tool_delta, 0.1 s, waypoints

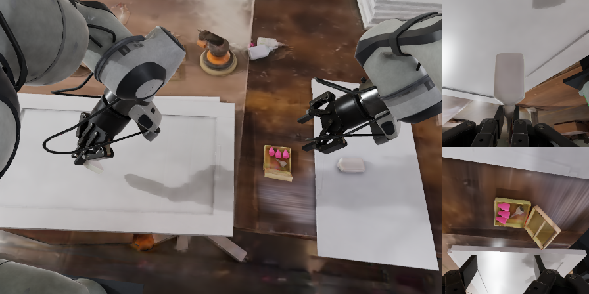R 235 728 425, -61 79 -3, 5 0 -100, 74. L -293 717 347, -63 66 -42, 52 -4 -85, 16. Camera 865, 4 88 47, 100 -4 0

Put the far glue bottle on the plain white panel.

R487499501502495501501 L548533450495529516485
